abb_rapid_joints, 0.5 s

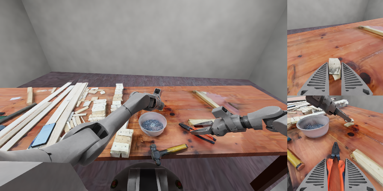R joints -99 -68 3 -102 37 -26 48, 248 -282 42, 44 59 -68, 79 -61 -2, 57. L joints 47 2 41 -72 -36 45 19, 487 -102 47, 73 -33 -60, -41 -91 -1, 38. Base. Camera -241 27 580, 85 0 -53, 0 -100 1
T_ROB_R: MoveAbsJ [-98.5,-67.9,3.3,-102.4,37.0,-25.6,47.5], vmax, fine, tool0;
T_ROB_R: g_MoveTo 56.7;
T_ROB_L: MoveAbsJ [47.1,2.2,40.5,-71.9,-35.9,45.3,19.0], vmax, fine, tool0;
T_ROB_L: g_MoveTo 38.1;
Set_base [0.0,0.0,0.0];

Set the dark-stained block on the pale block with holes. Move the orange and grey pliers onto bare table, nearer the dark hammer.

T_ROB_R: MoveAbsJ [-96.1,-66.8,-0.4,-100.8,34.9,-24.4,47.0], vmax, fine, tool0;
T_ROB_R: g_MoveTo 16.3;
T_ROB_L: MoveAbsJ [46.8,1.2,41.5,-67.6,-34.9,42.0,17.6], vmax, fine, tool0;
T_ROB_L: g_MoveTo 0.0;
